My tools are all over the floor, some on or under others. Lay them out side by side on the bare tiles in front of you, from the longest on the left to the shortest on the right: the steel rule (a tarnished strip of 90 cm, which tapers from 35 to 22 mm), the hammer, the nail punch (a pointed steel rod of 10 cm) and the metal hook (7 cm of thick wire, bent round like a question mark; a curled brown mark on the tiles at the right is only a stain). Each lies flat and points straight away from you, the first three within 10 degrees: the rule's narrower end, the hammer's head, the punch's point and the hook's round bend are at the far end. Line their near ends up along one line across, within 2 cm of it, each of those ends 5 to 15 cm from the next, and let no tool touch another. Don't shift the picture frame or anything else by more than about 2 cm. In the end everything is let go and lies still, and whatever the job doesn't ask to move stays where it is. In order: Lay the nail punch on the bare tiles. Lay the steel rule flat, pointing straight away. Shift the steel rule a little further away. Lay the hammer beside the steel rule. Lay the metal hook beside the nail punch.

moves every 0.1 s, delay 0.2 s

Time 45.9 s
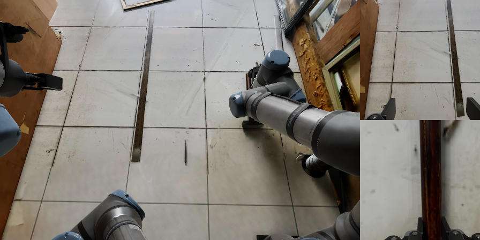C562 R576718373500600500600499492025 L416616333499588548600502499088

R500478501500483500490
R499483502500464500490
R499488502501447500490
R499492502501434501490
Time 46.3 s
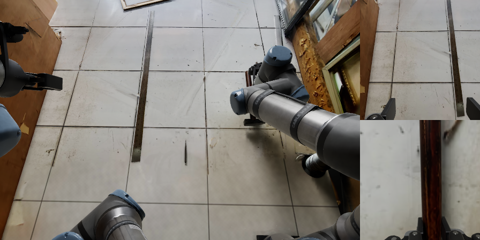C562 R576714373501600499600499498025 L416616333499588548600502499088

R500495502501425501490
R500496501500420501490
R500497501500418500490
R500497501500427500490
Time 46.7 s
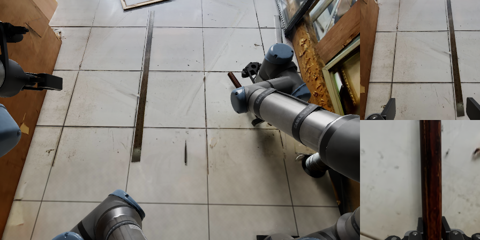C562 R576712374500600500588500547025 L416616333499588548600502499088

R500497501501437500490
R499497502501456500490
R499497502501473500490
R499497502501485500490
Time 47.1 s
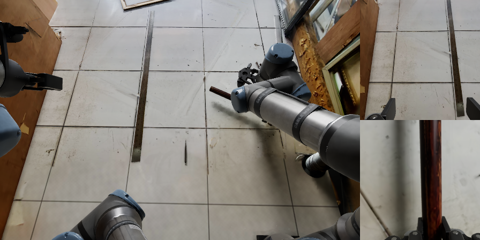C562 R577712373500600499545500589025 L416616333499588548600502499088

R499498501500493500490
R499498501500497500490
R499498501
R499498501
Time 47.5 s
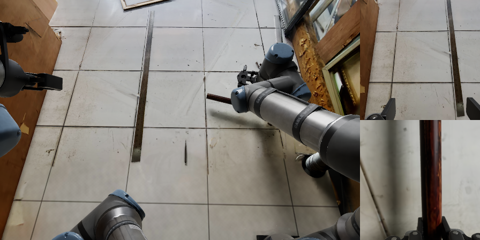C562 R577712374500600500529500596025 L416616333499588548600502499088

R499498501
hold
hold
hold
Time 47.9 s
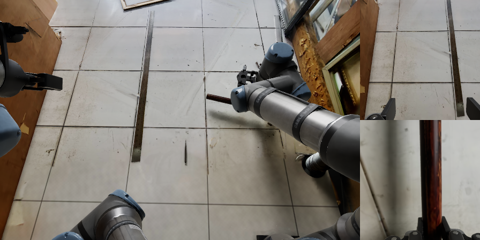C562 R576711374500600500528500596025 L416616333499588548600502499088

hold
hold
hold
R498501501500498500490
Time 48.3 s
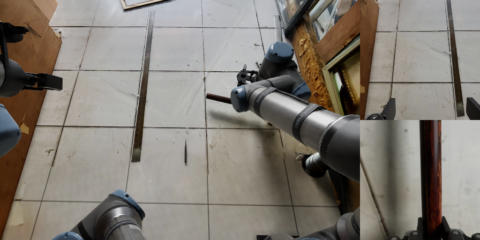C562 R576711374500600500528500596025 L416616333499588548600502499088

R490501503500493500490
R477500506500486500490
R462500509500477500490
R445501511500467500490
R430501512500458500490
R416501512500451500490
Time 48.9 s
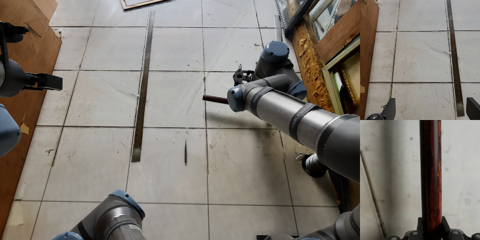C562 R572711375500600500518500598025 L416616333499588548600502499088

R403501510500445500490
R393501506500440500490
R386501501500436500490
R381501495500434500490
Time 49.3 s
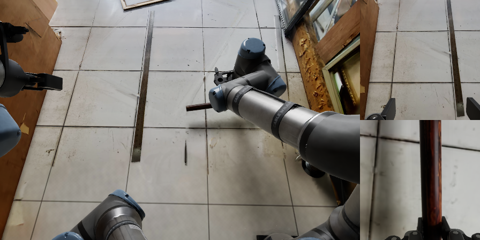C562 R552711379500600500480500598025 L416616333499588548600502499088

R380502489500433500490
R381502483500435500490
R386502478500437499490
R393503475499441499490
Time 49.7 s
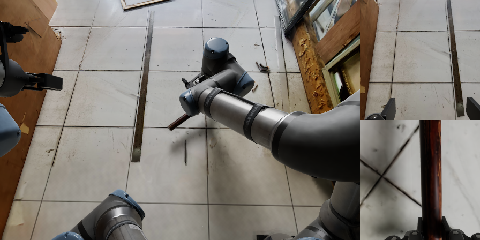C562 R524710379499600500432499573025 L416616333499588548600502499088

R404503473499447499490
R417503474499454499490
R433503477500463500490
R451502482500473500490
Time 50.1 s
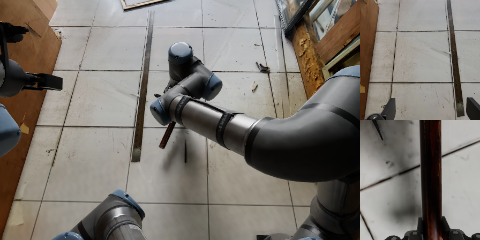C562 R498711373500600500405500532025 L416616333499588548600502499088

R469502488500482500490
R482502493500490500490
R491502496500494500490
R496502498
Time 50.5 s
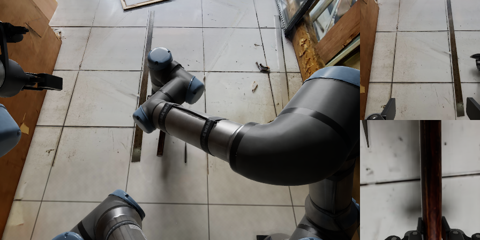C562 R485711369500600500400500507025 L416616333499588548600502499088

R499502499
R499502499
hold
hold
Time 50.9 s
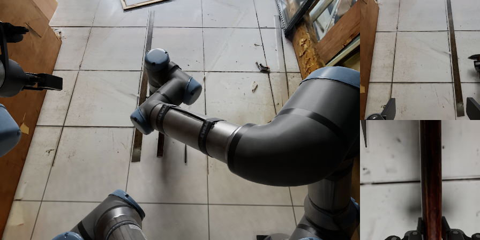C562 R483711368500600500400500504025 L416616333499588548600502499088

hold
R501506500
R501512500
R501516500
R501519500
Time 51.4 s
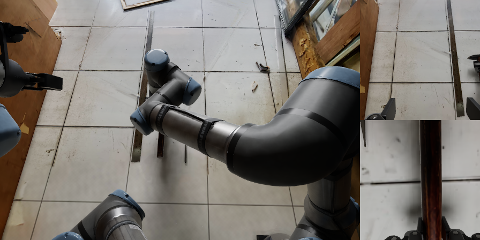C562 R483712368500600500400500503025 L416616333499588548600502499088

R501518500
R501517500
R501514500
R500511500
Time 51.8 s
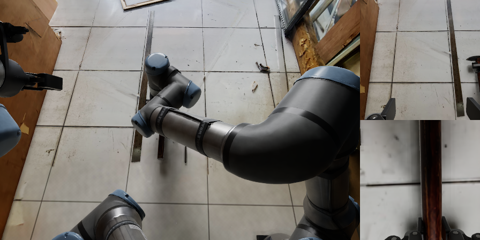C562 R483716368500600500400500503025 L416616333499588548600502499088

R500508501
R500506501
R500504501500501500540
R501502500500501500540
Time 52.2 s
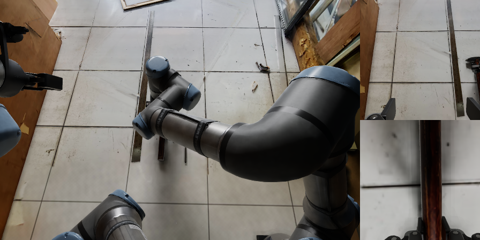C562 R483719368500600500400500503025 L416616333499588548600502499088

R501501500500501500540
R501501500500501500540
R501496500500500500539
R501491500500500500523
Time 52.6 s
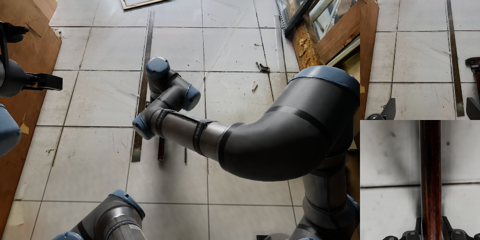C562 R483720368500600500400500503037 L416616333499588548600502499088

R501485500500500500507
R500479500
R500476501
R500474501
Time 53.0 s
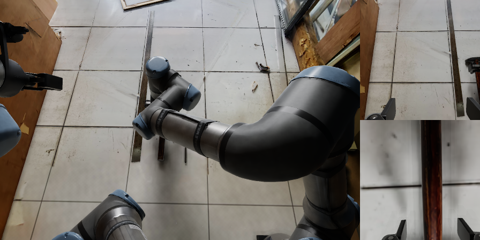C562 R483719368500600500400500504067 L416616333499588548600502499088

R500473501
R500473501
R500479501
R500485501
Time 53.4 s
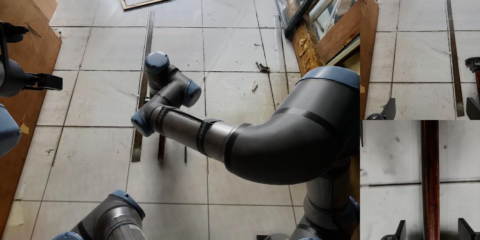C562 R483713368500600500400500504068 L416616333499588548600502499088

R500490501
R500494501
R500496501
R500498501
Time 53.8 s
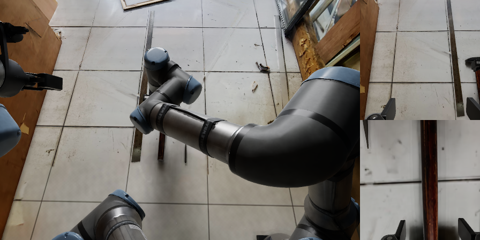C562 R483709368500600500400500504068 L416616333499588548600502499088

hold
hold
hold
hold
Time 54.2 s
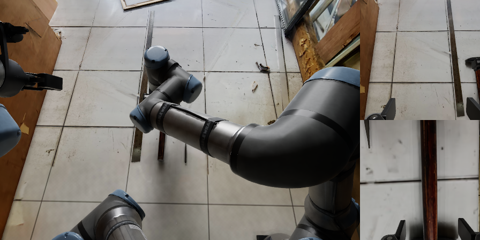C562 R483708368500600500400500504068 L416616333499588548600502499088

R502501503500502500500
R509501512500507500500
R520501527500516500500
R534501544499526500500
R551502561499536500500
R568502576499546500500
R586502588499554500500
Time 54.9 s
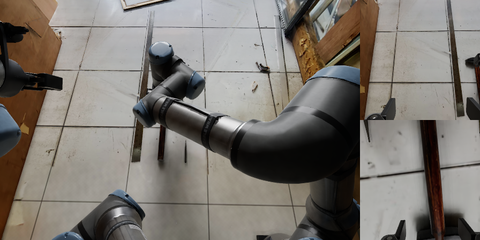C562 R488708374499600500401499515068 L416616333499588548600502499088

R571502570500544499500
R585502574500549499500
R600503577500554499500
R583503561500544500500
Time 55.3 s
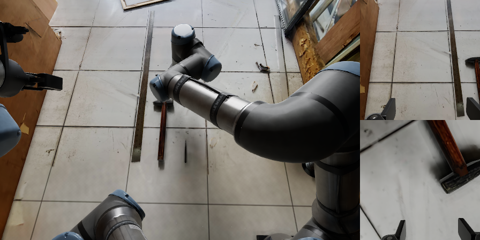C562 R505708393499600500414499552068 L416616333499588548600502499088

R600503566499550500500
R615504567499555500500
R594503553499545500500
R611504554500550500500
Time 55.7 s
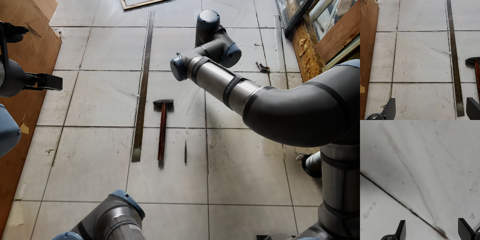C562 R527708409500600500442500581068 L416616333499588548600502499088

R622504551500553500500
R599504538500542500500
R609505536500546500500
R613505532499546500500
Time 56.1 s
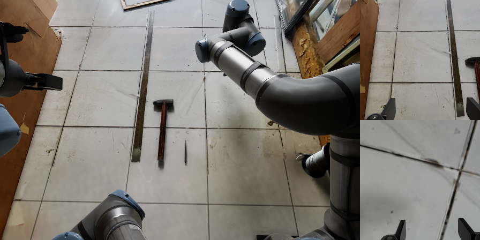C562 R553709423500600500480500598068 L416616333499588548600502499088

R617505528499547500500
R614505523499545500500
R599505517499539500500
R575504511500529500500
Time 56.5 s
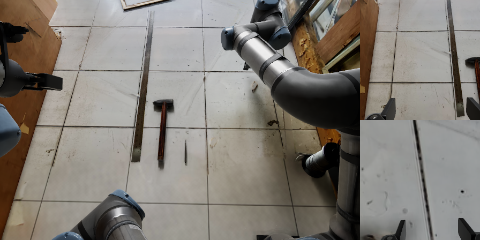C562 R580709431500600500518500598068 L416616333499588548600502499088

R549504506500519500500
R528503503500511500500
R514503501500506500500
R507502500499503500500
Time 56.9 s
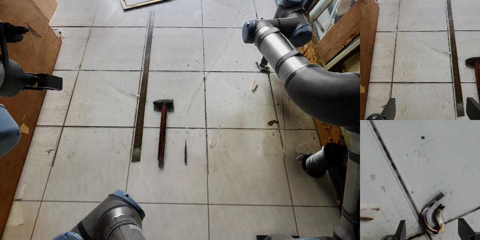C562 R599710434500600501544500590068 L416616333499588548600502499088

R503502499
R502502499
R500502499
hold
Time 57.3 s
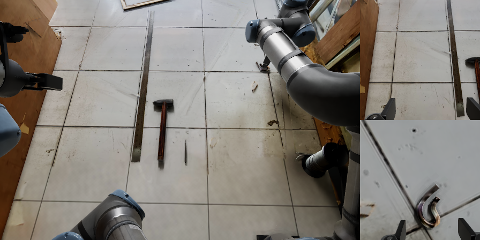C562 R602710435500600500547500588068 L416616333499588548600502499088

hold
hold
hold
hold
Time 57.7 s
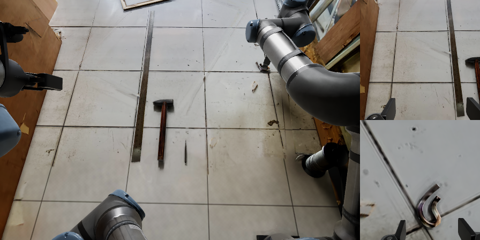C562 R602711434500600500547500588068 L416616333499588548600502499088

hold
R498504501
R496509501501498500500
R496514501
R496518500
R498520500
R499520500
R500519500
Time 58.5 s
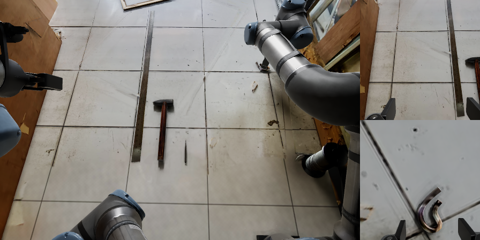C562 R601713435500600500546500589068 L416616333499588548600502499088

R500517499
R500514499
R500512499
R500509500
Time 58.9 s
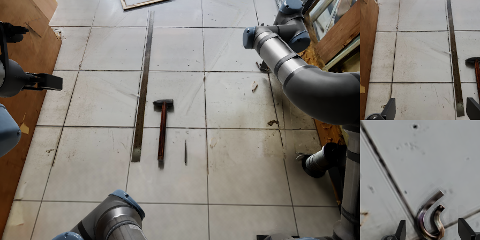C562 R601718435500600501546500589068 L416616333499588548600502499088

R500507500
R500505500499500500460
R500503500499500500460
R501502500500500500460
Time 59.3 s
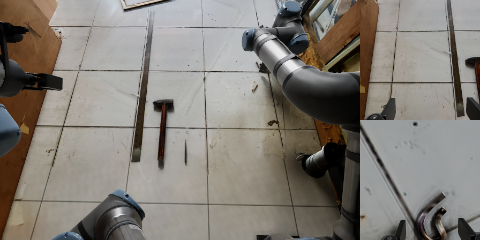C562 R601720435500600501546500589068 L416616333499588548600502499088

hold
R501501500500500500460
R501500500500500500460
R501501499500500500465
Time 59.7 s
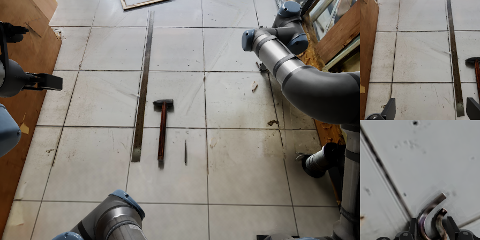C562 R601721435500600500546500589039 L416616333499588548600502499088

R500501499500500500465
R500501499500500500465
hold
hold
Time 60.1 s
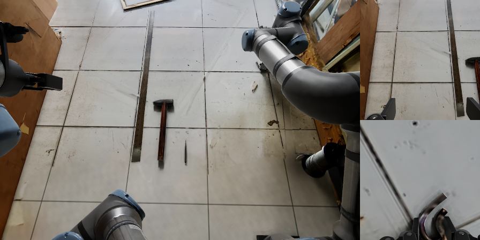C562 R601721435500600500546500589035 L416616333499588548600502499088

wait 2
R500497499
R500494499
R500489499
R500485499
R500481501
R500478502
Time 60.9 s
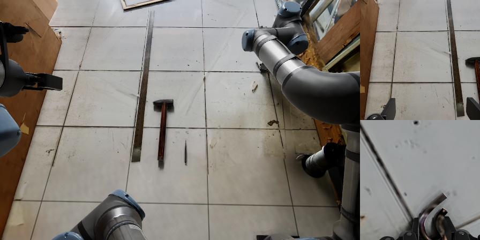C562 R601720434500600500546500589035 L416616333499588548600502499088

R500477501
R500477501
R500481501
R500486501
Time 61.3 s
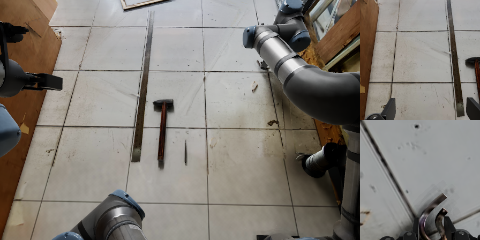C562 R601716434500600500546500589035 L416616333499588548600502499088

R500490501
R500493501
R500495501
R500496501
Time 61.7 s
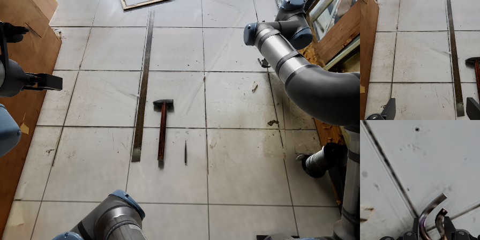C562 R601713434500600500546500589035 L416616333499588548600502499088

R500497501
hold
hold
hold
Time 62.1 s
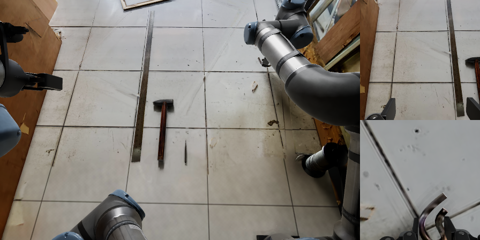C562 R601712435500600500546500589035 L416616333499588548600502499088

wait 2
R496501498500499500490
R486499494500494500490
R469497486500487500490
R448494476500478500490
R428491463500469500490
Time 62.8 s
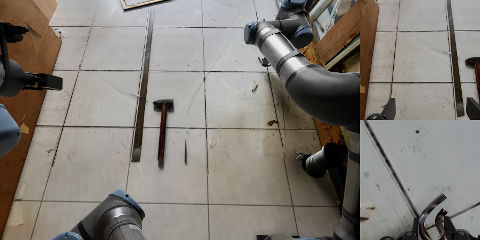C562 R600712434500600500545500590035 L416616333499588548600502499088

R411489449500460500490
R398488434500452500490
R390488419500445500490
R415491433500456500490
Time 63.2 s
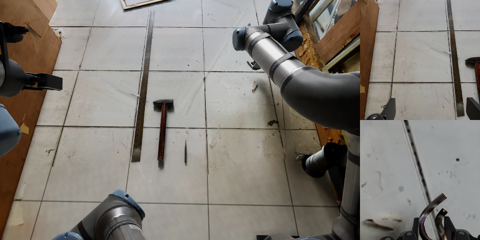C562 R584710427500600500523500597035 L416616333499588548600502499088

R415492421500452500490
R417494409500448500490
R415496391500441500490
R434498410500453500490
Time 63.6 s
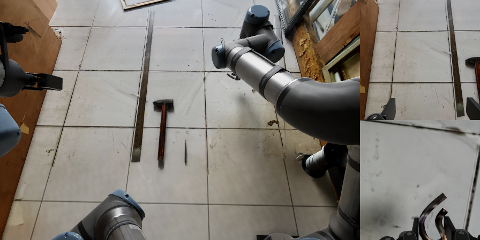C562 R561707409499600500482500598035 L416616333499588548600502499088

R439500399500449500490
R446503392500447500490
R451506380500442500490
R464506404500454500490
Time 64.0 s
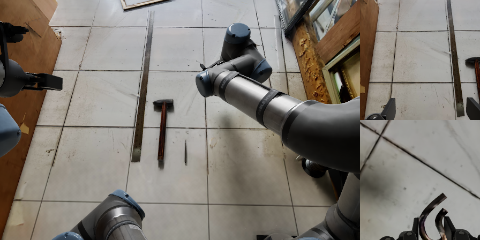C562 R543706386499600500442500581035 L416616333499588548600502499088

R472508401500453500490
R481510402500453500490
R487512400500452500490
R493514403500453500490
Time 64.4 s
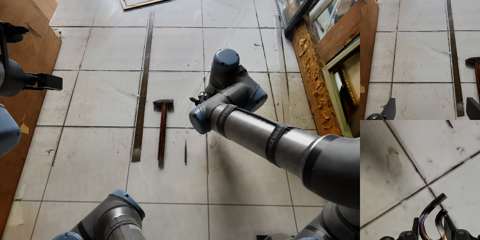C562 R533707361499600500413500550035 L416616333499588548600502499088

R499514413500458500490
R502513428500465500490
R504510448500474500490
R503507466500483500490
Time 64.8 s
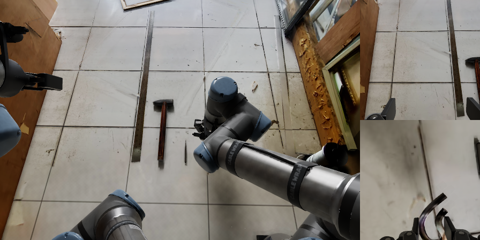C562 R530710338500600499401500514035 L416616333499588548600502499088

R502504481500490500490
R501503490500495500490
R501502495
R500501497
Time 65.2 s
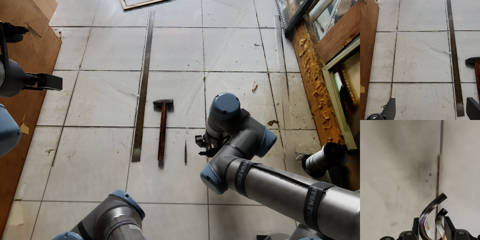C562 R531712328500600499400500497035 L416616333499588548600502499088

R500501498
hold
R500506499
R500511500
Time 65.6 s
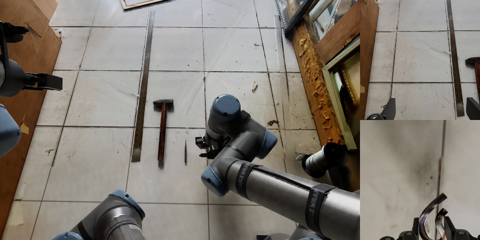C562 R531712327500600499400500495035 L416616333499588548600502499088

R500516500
R500519500
R500515500
R501514500
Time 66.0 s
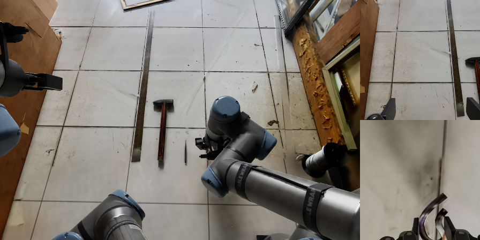C562 R531714327499600500400499495035 L416616333499588548600502499088

R501513500
R501511500
R500510501
R500508501
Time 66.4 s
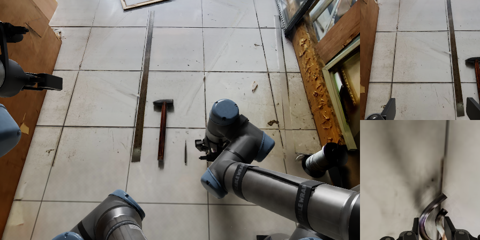C562 R531717327499600500400499495035 L416616333499588548600502499088

R500507501
R500505500500500499540
R501504500500500499540
R501502500500500500540
